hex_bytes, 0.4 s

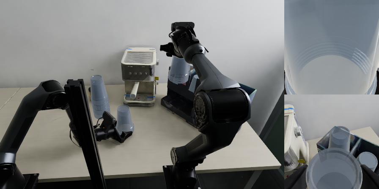R 164 278 717, 19 54 82, 97 1 -23, 62. L -92 649 646, 70 36 61, 66 0 -76, 89. Camera 664, 0 56 83, 100 0 0

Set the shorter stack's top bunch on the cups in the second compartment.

9F9AF5AB357885C97EC8180080080080080080081F
